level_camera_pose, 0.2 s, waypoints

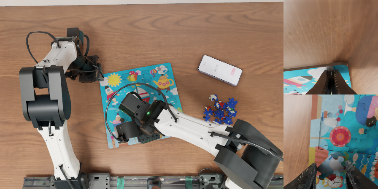R -14 831 153, -18 98 1, -30 -7 95, 36. L -179 870 373, 36 93 -2, 7 0 100, 0. Camera 890, -1 95 33, 100 2 0
R496708288482598501470493595036 L455717343536593498507500600000

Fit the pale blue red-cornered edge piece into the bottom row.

R490710286482598494446495584032 L455720341535594494507503600000
